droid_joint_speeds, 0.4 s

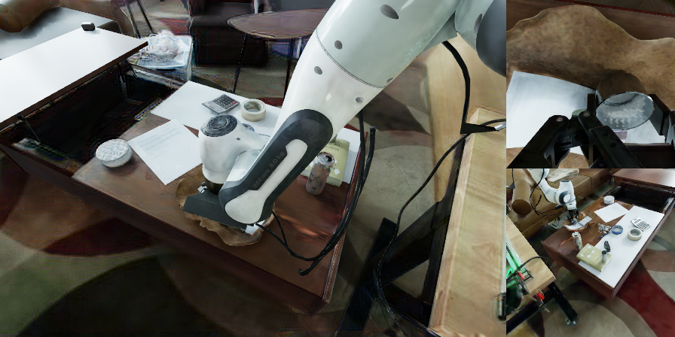R joints 26 85 -3 -71 9 157 90, 582 248 33, -1 0 -100, 95 31 0, 53. Camera 331 504 673, 36 -54 -76, -81 -59 4

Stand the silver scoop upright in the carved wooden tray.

[0.01, -0.07, -0.01, -0.07, 0.00, -0.02, 0.01, 0.77]
